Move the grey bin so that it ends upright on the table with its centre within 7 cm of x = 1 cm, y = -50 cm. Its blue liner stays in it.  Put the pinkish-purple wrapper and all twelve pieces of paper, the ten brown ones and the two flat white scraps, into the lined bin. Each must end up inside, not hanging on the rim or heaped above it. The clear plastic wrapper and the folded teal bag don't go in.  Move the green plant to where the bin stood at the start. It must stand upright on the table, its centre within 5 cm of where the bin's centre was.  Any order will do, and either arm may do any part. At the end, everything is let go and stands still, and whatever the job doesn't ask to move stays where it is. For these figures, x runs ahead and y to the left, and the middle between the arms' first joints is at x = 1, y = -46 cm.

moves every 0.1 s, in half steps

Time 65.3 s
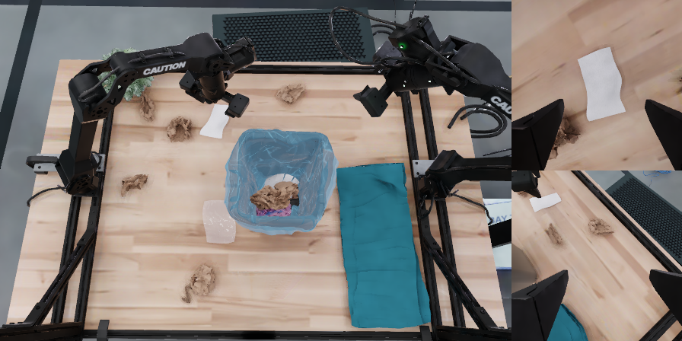C571 R558696367455582535562501578079 L469741374499600499589500454078

L500538488500484500500
L499556491500494500500
L501564497
L500558500
L500550500
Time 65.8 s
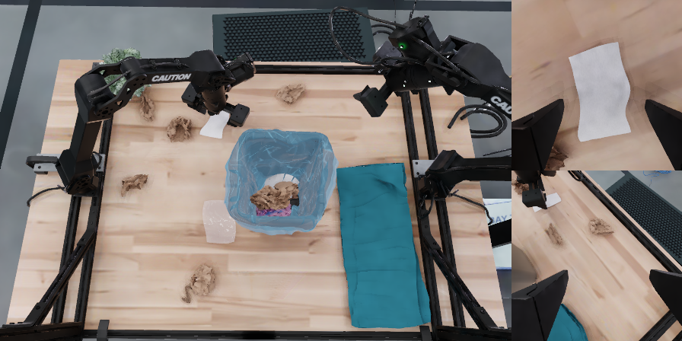C571 R558696367455582535562501578079 L469754372500600499591500458078

L500528500
L500510500
L499502498500500500460
L500500500500500500460
L500500500500500500460
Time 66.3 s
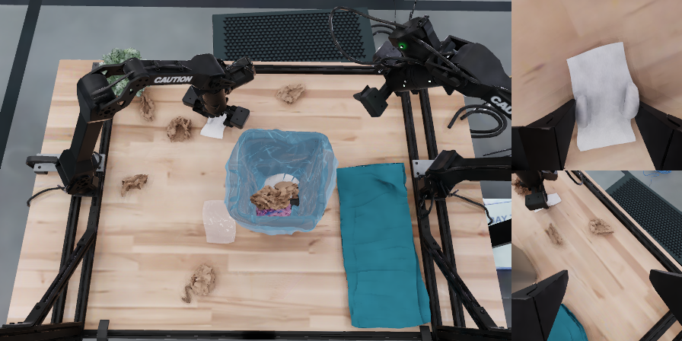C571 R558696367455582535562501578079 L469756372500600500591500458052

L500500500500500500460
L500500500500500500460
L499502498500500500460
L500460500
L497422499
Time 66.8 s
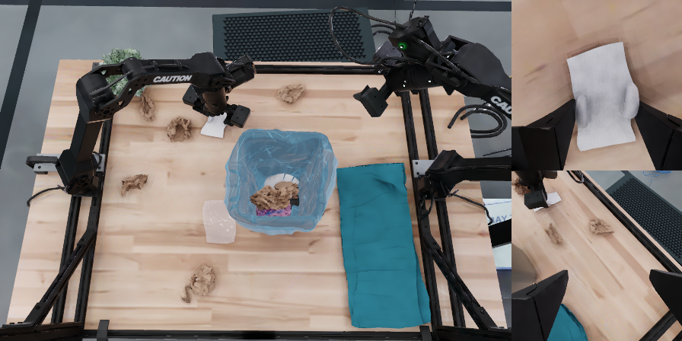C571 R558696367455582535562501578079 L469752372500600500591500458052

L499398498
L499398498
L500438500
L498478501
hold
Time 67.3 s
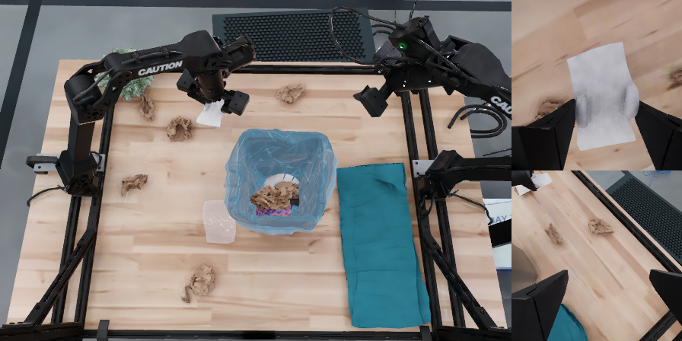C571 R558696367455582535562501578079 L469736372500600500591500459052

hold
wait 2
L512470485507510493490
L525440468514522484490
L531424459518528479490
L531424459518528479490
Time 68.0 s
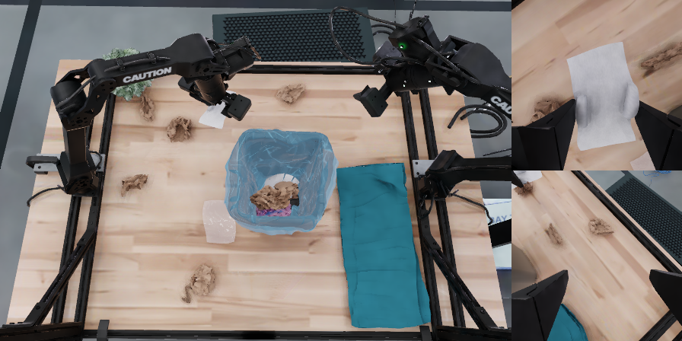C571 R558696367455582535562501578079 L473725366511599508584495446052

L528424461517526482490
L528424459517528482490
L529424460519528481490
L529424460519528481490
L529422460518528479490
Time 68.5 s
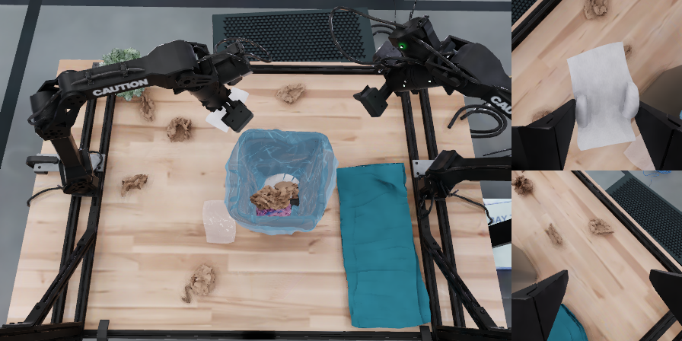C571 R558696367455582535562501578079 L481706356529594518567493426052

L529422460518528479490
L529428460519528481490
L531434459519528481490
L530446462518526479490
L530454462518526479490
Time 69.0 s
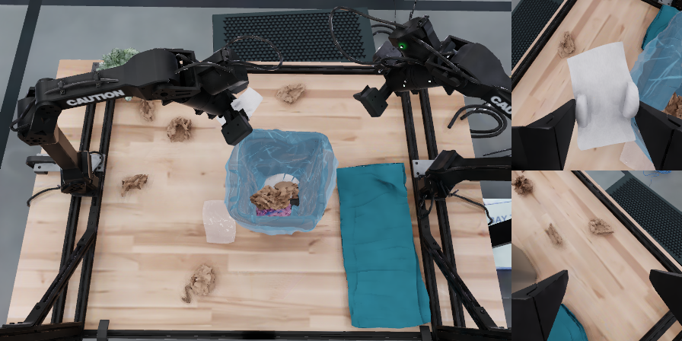C571 R558696367455582535562501578079 L488691347548585522548495413052

L533464458511516488490
L534470453504506495490
L536476449501502497490
L536482449502502499490
L540488447502504496490
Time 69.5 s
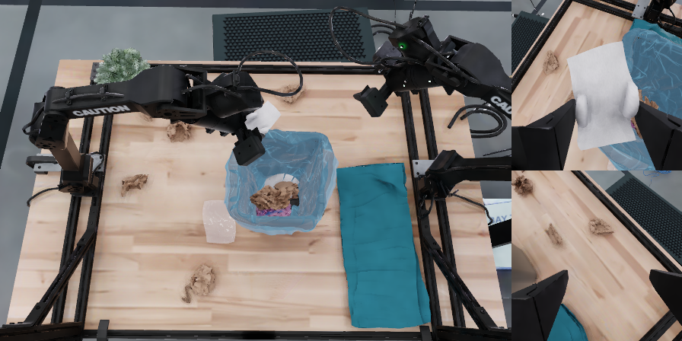C571 R558696367455582535562501578079 L498684334555581522540498408052

L539494445
L540500444501502497490
L541500446501502497490
L540510447503504498490
L538518448502504496490
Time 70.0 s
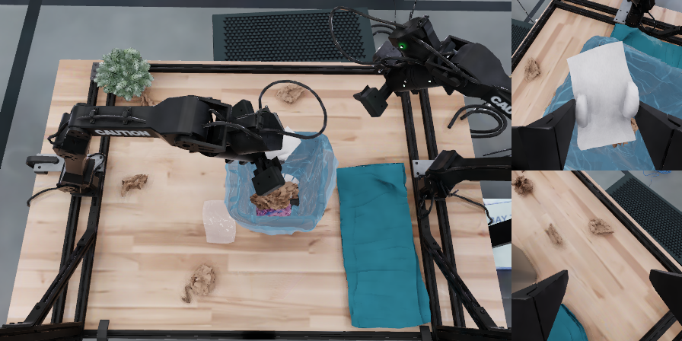C571 R558696367455582535562501578079 L508686321557579522537500407052

L531536459
L526548467501502497490
L518558477503504498490
L514564484
L506538491501502497526
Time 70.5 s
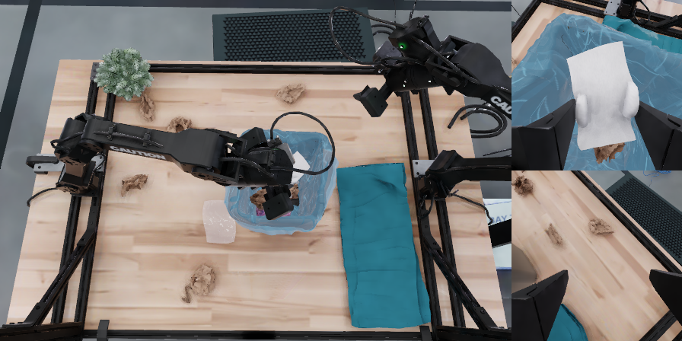C571 R558696367455582535562501578079 L513699314558578522535500406053

L502510499499500498526
L500496500499500498523
L500496500500500500506
hold
hold
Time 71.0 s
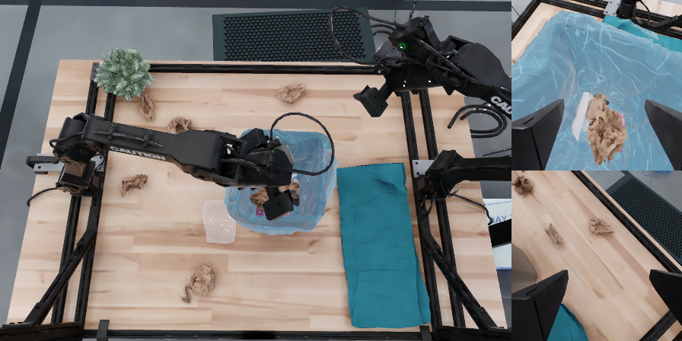C571 R558696367455582535562501578079 L513699314559578522535500406077

hold
L489466505
L478434507
L457426511501512497500
L441438516501522494500
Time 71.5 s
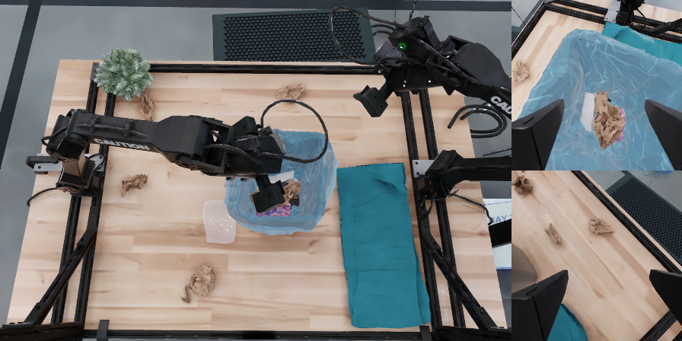C571 R558696367455582535562501578079 L509689315560577521534500406077

L431448518502526496500
L426446521502526496500
L423446520501524497500
L423446520501524497500
L423446520501524497500
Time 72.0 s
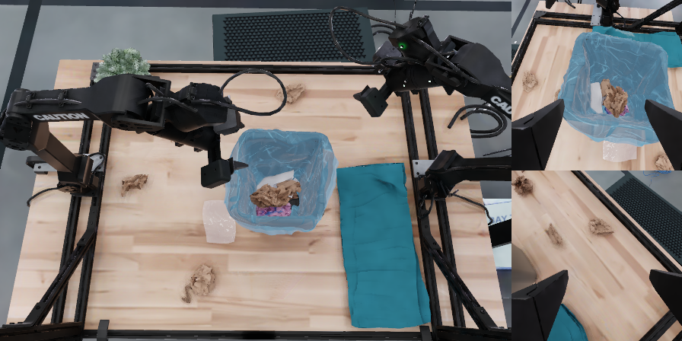C571 R558696367455582535562501578079 L489674321566575506510500400077

L422446519501524497500
L454466510501514497500
L485488502
hold
hold
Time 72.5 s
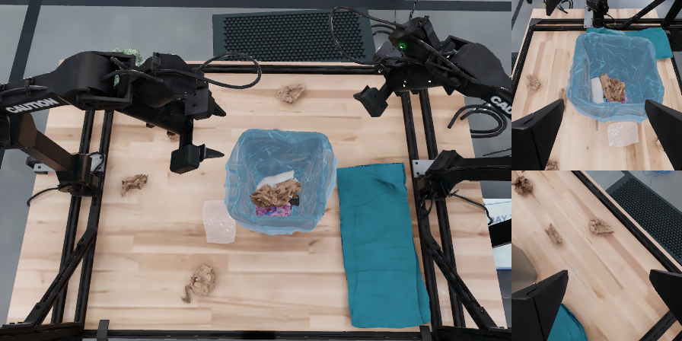C571 R558696367455582535562501578079 L481668323567574500501500400077

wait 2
L500516512500498504500
L499560550502488518500
L487618596501476535500
L462666631499466550500
L425690644492460559500
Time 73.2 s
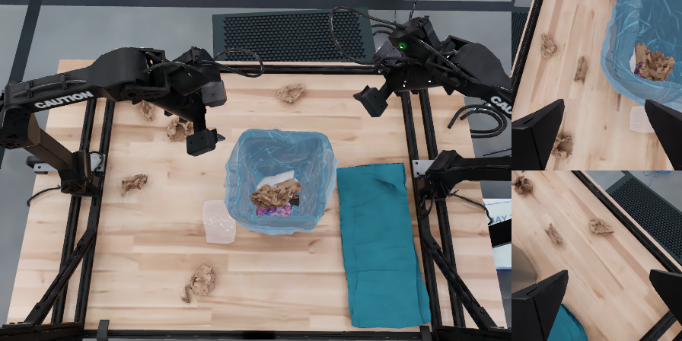C571 R558696367455582535562501578079 L475693343545589511520502402077

L389694636485458562500
L363680610480460558500
L358650575477464550500
L378610543479472537500
L420566520484482524500
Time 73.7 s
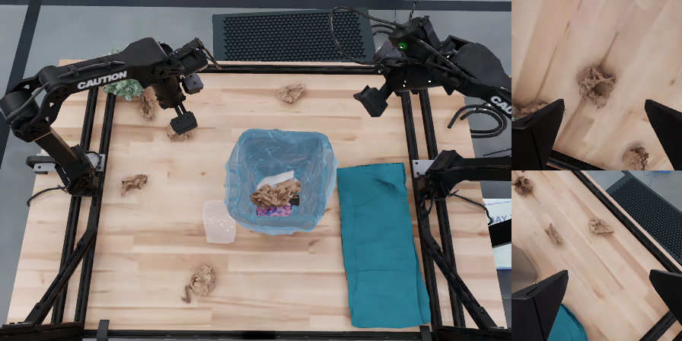C571 R558696367455582535562501578079 L444730364501600501548501412077

L468526506494492509500
L496504500
hold
hold
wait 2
L501524502
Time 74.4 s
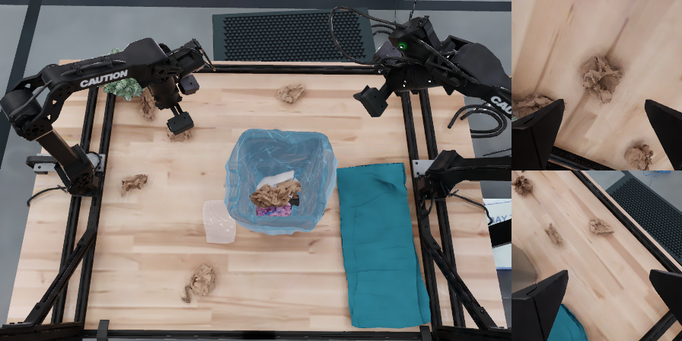C571 R558696367455582535562501578079 L442732364499600500549500413077

L504548502
L504562502
L504562502
L502560499
L500560500
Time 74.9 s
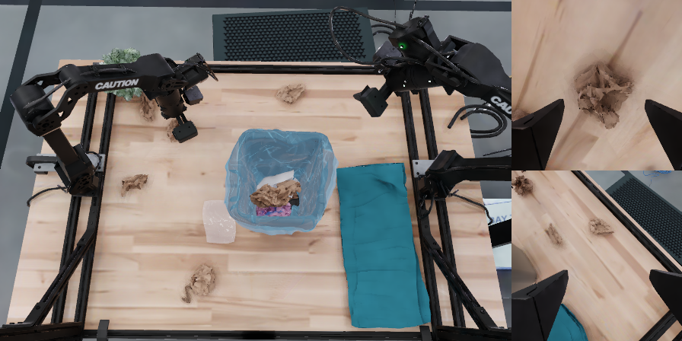C571 R558696367455582535562501578079 L443747365499600500549500413077

L500554500
L500550500
L500528500498500501460
L499510498498500501460
L502500499500500500460
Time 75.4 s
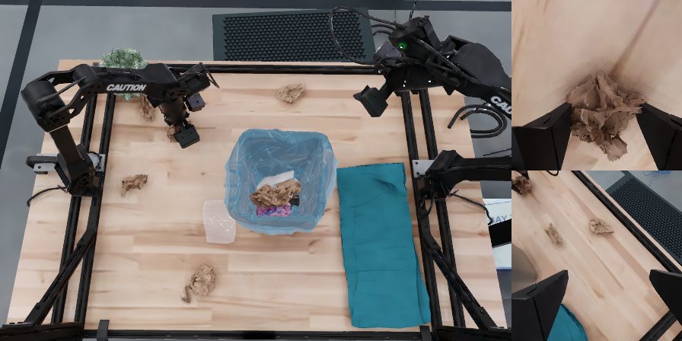C571 R558696367455582535562501578079 L443754365499600499549500413056

L500502500500500500460
L500502500500500500460
L498502501500500500460
L498460501
L499420498
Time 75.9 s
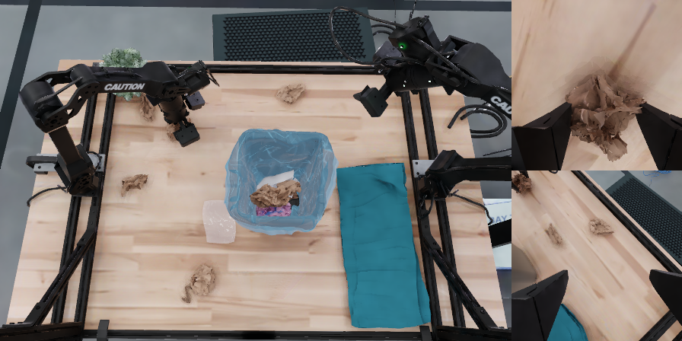C571 R558696367455582535562501578079 L443750365499600500550500413056

L500396500
L499398498
L500440500
L500480500
L501500502
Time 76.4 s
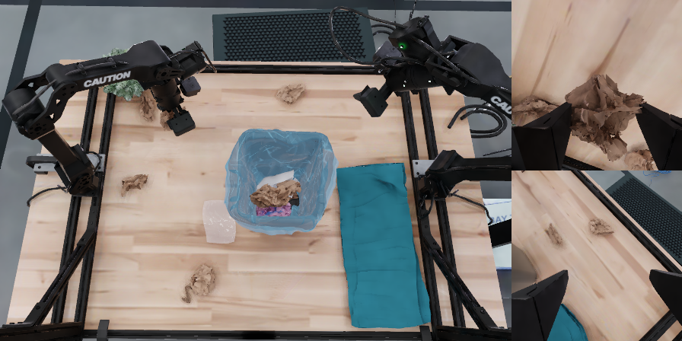C571 R558696367455582535562501578079 L442734364499600499550500413056

hold
hold
hold
hold
L526468481504508491490
L551438461504514481490
